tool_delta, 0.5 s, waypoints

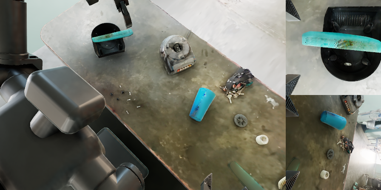R 273 689 -23, 31 58 76, 93 -1 -37, 103. L -81 729 661, 13 99 -2, -36 6 93, 103. Camera 845, 0 93 36, 100 0 0

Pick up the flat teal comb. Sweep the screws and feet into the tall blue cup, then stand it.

L506474516493522511500
